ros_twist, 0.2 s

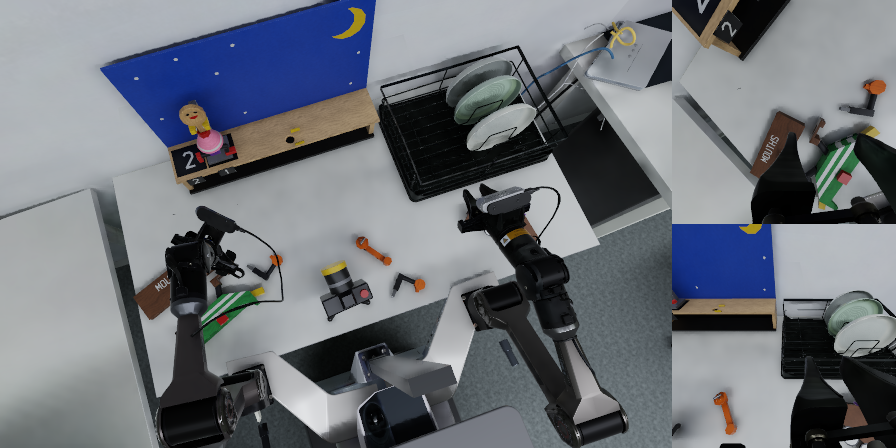R 218 -292 269, 88 0 -47, 1 -100 2, 29. L 302 276 165, 30 3 -95, -67 -70 -23, 64. Camera 23 72 1080, 26 -8 -96, -32 -95 0

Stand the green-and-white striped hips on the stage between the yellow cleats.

right_twist: {linear: {x: 0.000, y: 0.000, z: 0.000}, angular: {x: 0.00, y: 0.00, z: 0.00}}
right_gripper: {position: 0.030}
left_twist: {linear: {x: -0.088, y: 0.033, z: -0.069}, angular: {x: 0.26, y: 0.42, z: -0.25}}
left_gripper: {position: 0.065}
